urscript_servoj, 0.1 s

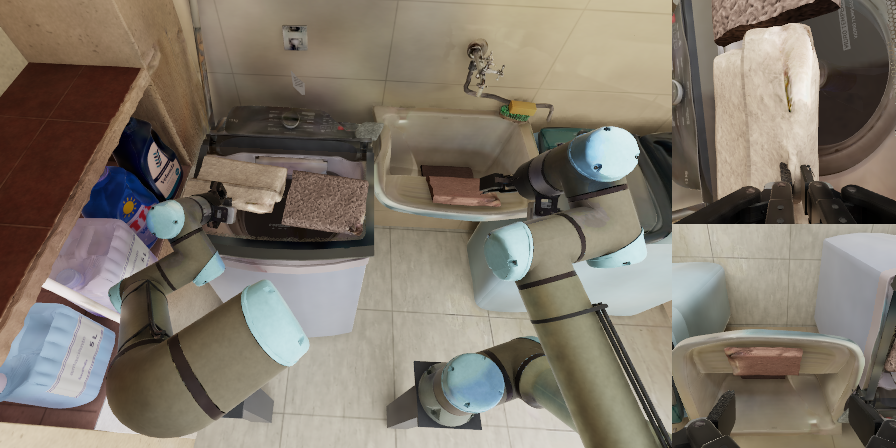R joints -71 -53 -113 -78 81 18, 367 -363 415, 46 1 -89, 1 100 1, 88. L joints -51 -71 -148 -18 60 309, 461 328 186, 68 -11 -73, -72 11 -68, 10. Camera -138 5 1059, 53 0 -85, 4 -100 2
servoj([-1.2389, -0.9201, -1.9763, -1.3579, 1.4188, 0.3168]) # right
rq_move(0) # right
servoj([-0.8959, -1.2398, -2.5915, -0.3117, 1.0388, 5.3935]) # left
rq_move(227) # left

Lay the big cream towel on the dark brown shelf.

servoj([-0.8652, -1.2504, -2.6229, -0.2062, 0.9660, 5.3783]) # left
rq_move(255) # left
